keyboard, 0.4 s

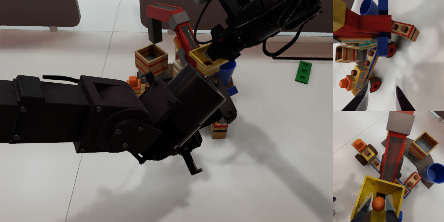R 92 303 428, -45 79 42, 68 0 73, 16. L 30 384 337, 22 65 72, 44 60 -67, 33. Camera 533, 2 74 68, 100 -2 0

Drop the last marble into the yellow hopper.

R> d1 f1 x16 L> x1
